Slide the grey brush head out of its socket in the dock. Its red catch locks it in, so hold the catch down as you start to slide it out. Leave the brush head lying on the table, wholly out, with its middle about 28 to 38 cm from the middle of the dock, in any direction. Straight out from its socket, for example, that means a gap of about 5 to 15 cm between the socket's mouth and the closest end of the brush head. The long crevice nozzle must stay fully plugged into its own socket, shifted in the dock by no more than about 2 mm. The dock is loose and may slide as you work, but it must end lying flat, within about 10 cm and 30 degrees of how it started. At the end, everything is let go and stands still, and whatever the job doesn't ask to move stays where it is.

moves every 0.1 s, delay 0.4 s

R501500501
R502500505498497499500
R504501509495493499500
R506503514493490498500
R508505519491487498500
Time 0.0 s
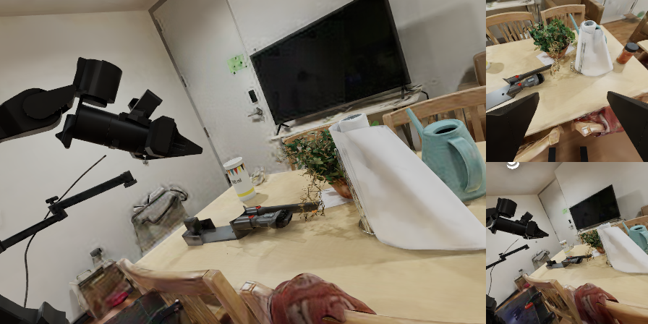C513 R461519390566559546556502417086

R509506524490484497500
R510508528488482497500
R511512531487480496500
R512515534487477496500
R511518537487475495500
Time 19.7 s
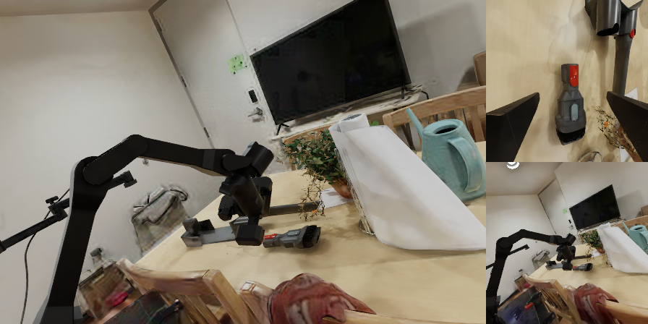C513 R478587430494587549544458580085

done
